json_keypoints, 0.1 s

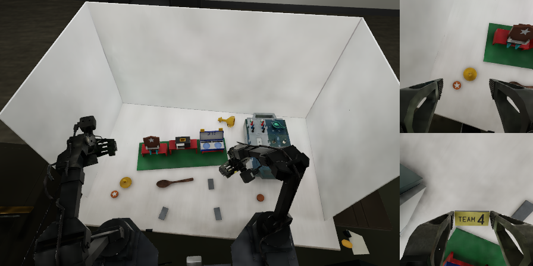R 289 -198 52, -2 -1 -100, -48 88 0, 55. L 284 342 303, 36 8 -93, 17 -98 -1, 65. Camera -167 -8 1059, 57 -4 -82, -6 -100 1
{"right": {"points": [291.2, -196.6, 172.0, 307.3, -231.0, 52.1, 270.9, -165.0, 52.0]}, "left": {"points": [240.9, 332.6, 414.5, 291.2, 299.7, 302.2, 276.4, 383.5, 303.3]}}

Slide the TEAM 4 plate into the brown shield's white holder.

{"right": {"points": [304.0, -183.5, 207.5, 316.5, -202.1, 88.3, 296.1, -174.4, 86.8]}, "left": {"points": [238.1, 337.8, 416.2, 290.2, 306.7, 304.3, 273.5, 390.0, 305.6]}}
